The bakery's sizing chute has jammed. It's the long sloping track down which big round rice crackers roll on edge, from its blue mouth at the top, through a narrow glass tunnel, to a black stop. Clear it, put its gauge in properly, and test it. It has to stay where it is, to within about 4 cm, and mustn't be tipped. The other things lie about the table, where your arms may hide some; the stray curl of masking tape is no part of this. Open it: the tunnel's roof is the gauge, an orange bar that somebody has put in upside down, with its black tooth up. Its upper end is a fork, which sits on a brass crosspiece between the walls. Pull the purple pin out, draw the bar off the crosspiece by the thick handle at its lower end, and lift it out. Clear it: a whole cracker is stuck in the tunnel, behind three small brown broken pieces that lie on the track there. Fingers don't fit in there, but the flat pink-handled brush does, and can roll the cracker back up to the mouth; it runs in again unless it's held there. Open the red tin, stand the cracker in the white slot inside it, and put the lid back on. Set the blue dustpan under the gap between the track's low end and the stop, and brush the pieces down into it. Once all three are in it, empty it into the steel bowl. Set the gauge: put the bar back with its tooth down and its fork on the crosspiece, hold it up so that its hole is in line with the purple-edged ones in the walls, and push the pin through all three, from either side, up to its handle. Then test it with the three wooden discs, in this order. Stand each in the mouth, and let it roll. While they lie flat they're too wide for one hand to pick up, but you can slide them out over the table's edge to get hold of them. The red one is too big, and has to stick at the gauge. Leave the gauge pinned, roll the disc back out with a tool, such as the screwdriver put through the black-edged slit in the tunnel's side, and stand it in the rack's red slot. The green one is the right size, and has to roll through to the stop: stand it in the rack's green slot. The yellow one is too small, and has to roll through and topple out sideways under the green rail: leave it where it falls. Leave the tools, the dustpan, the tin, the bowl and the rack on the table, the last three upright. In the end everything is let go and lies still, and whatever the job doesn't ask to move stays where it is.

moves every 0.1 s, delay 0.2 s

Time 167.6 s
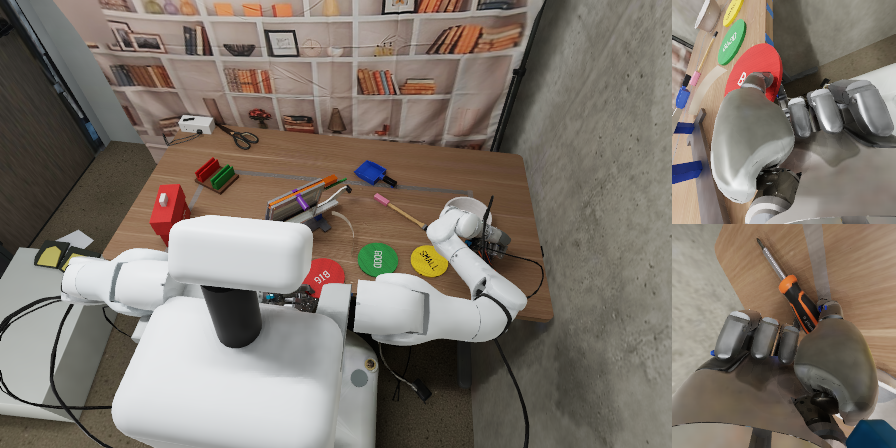C553 R620772420510591459403500476034e584693340 L481776393599507511494599492004e357696358

R500498504501500500469
R500498503 L499491500
R500498503 L499481500
R500487503 L500473501
R500476503 L500472503
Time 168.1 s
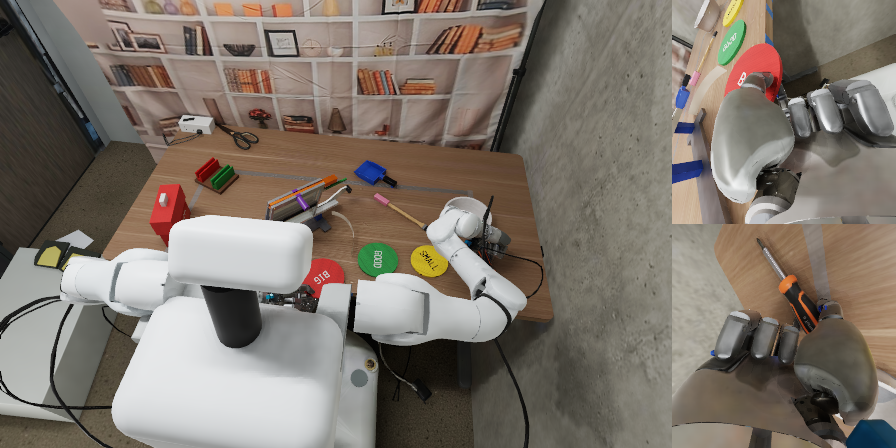C553 R620773420510591459403500476034e585692340 L481773392599507511494599491004e357695358

R501474505 L500482503
R500482505 L500492503
R499490503e501499498 L499498502
R500490502e501499498
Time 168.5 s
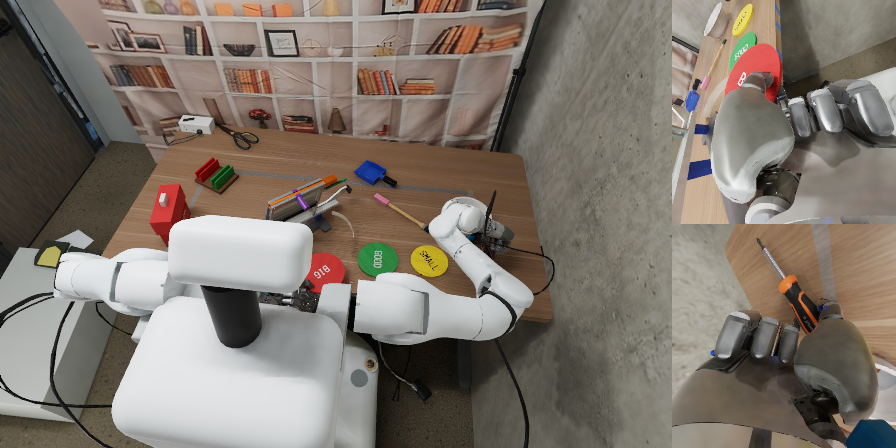C553 R619765420510591459403499476034e586689340 L481767393599507511494599492004e355692358

R499491502
R500491502
R501490503
R500493503
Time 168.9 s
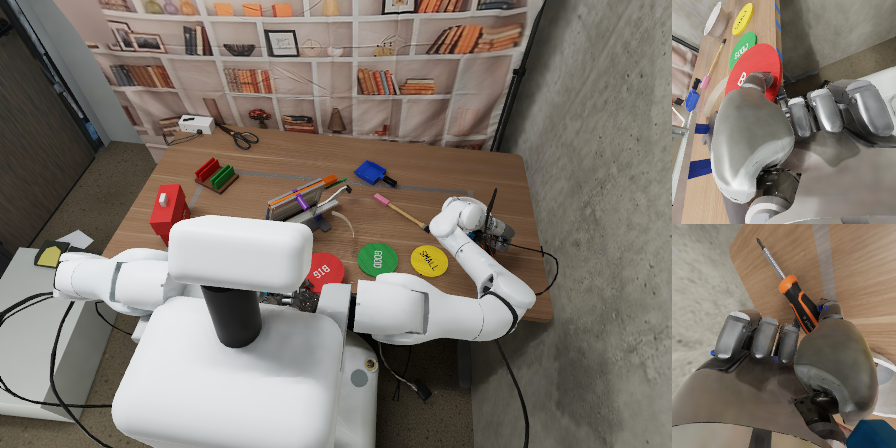C553 R619763420510591459403499476034e587688339 L481767393599507511494599492004e355692358

R500496503
R500497502
R501497502
R501497503
